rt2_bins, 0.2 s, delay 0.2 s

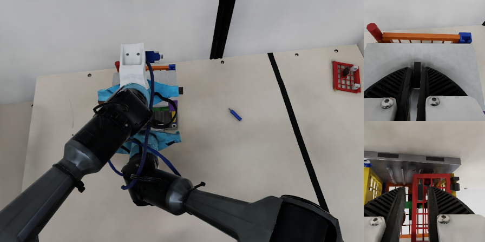R 396 41 73, 74 2 -68, -3 100 -1, 26. L 462 29 164, 67 -5 -74, -8 -100 0, 8. Camera 119 -21 686, 41 -5 -91, -13 -99 0

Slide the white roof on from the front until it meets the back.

0 130 128 126 128 128 128 196 128 128 128 128 128 128 255
